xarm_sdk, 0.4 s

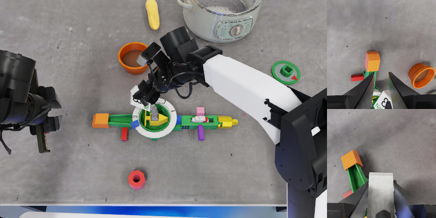R 368 64 94, 4 69 -72, 85 -40 -34, 28. L 271 232 163, 41 -13 -90, 90 21 38, 18. Camera 4 -1 706, 46 0 -89, 3 -100 2
right.set_servo_cartesian([368.3, 64.3, 94.2, -155.1, -37.1, 49.0])
right.set_gripper_position(264)
left.set_servo_cartesian([271.3, 232.1, 162.7, 157.4, 11.9, 98.2])
left.set_gripper_position(173)

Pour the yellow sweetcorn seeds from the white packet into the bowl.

right.set_servo_cartesian([368.8, 62.6, 100.6, -151.8, -44.6, 47.2])
right.set_gripper_position(0)
left.set_gripper_position(176)
